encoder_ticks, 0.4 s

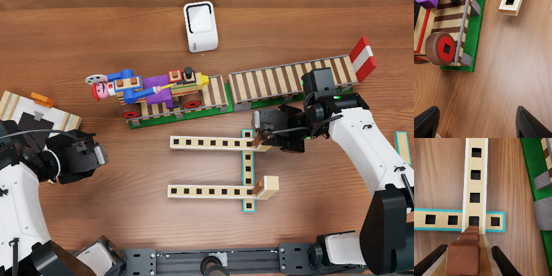R joints 7 90 58 -51 -33 -81, 282 -125 118, 8 55 -83, 100 -4 7, 31. L joints 34 75 48 -54 42 110, 253 276 152, 47 -51 -72, -88 -28 -39, 57. Camera 22 33 910, 31 -2 -95, -3 -100 1
2125,3070,2709,1469,1675,1131,31,2437,2898,2593,1433,2531,3294,57

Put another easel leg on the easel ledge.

2173,3178,2783,1409,1802,1165,0,2437,2898,2593,1433,2531,3294,58
